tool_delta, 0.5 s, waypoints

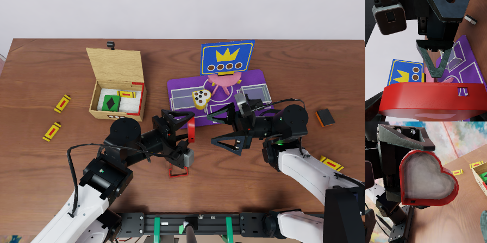R 88 544 185, -100 0 -2, -2 50 87, 92. L 23 529 184, 85 25 47, 3 86 -52, 68. Camera 793, 1 94 35, 100 -1 0

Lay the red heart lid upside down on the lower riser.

R500500500500500500501 L503503504499500502459
